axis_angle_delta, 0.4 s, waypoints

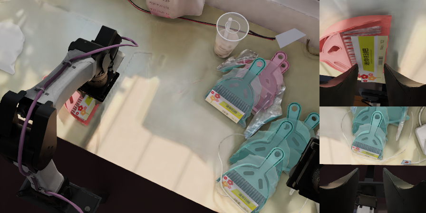R 274 -267 299, 46 3 -89, 1 -100 -4, 37. L 289 278 40, -3 16 -99, -4 -99 -16, 40. Camera 116 -26 952, 25 11 -96, 42 -91 0

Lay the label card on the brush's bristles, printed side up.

right position: 0.1 0.0 -0.1; rotation: -0.63 -0.25 0.73 0.4; gripper: 3.6
left position: 0.0 0.8 0.7; rotation: 0.85 -0.49 0.19 2.4; gripper: 3.4
